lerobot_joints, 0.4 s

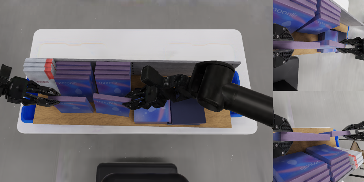R joints -71 -49 79 -119 -70 41 22, 355 46 262, -5 77 -63, 98 -9 -18, 19. L joints -45 85 -60 -92 51 -8 -77, 361 313 271, -7 -82 -57, -99 0 11, 18. Camera 165 3 1002, 30 1 -95, 2 -100 0
{"right_j1.pos": -71.5, "right_j2.pos": -49.3, "right_j3.pos": 78.6, "right_j4.pos": -119.2, "right_j5.pos": -70.1, "right_j6.pos": 41.4, "right_j7.pos": 22.3, "right_grip.pos": 18, "left_j1.pos": -44.9, "left_j2.pos": 84.8, "left_j3.pos": -60.1, "left_j4.pos": -92.1, "left_j5.pos": 51.0, "left_j6.pos": -7.9, "left_j7.pos": -77.0, "left_grip.pos": 18}

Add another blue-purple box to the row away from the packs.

{"right_j1.pos": -75.4, "right_j2.pos": -44.4, "right_j3.pos": 79.5, "right_j4.pos": -118.0, "right_j5.pos": -65.0, "right_j6.pos": 46.2, "right_j7.pos": 25.0, "right_grip.pos": 0, "left_j1.pos": -44.9, "left_j2.pos": 84.8, "left_j3.pos": -60.1, "left_j4.pos": -92.1, "left_j5.pos": 51.0, "left_j6.pos": -7.9, "left_j7.pos": -77.0, "left_grip.pos": 0}
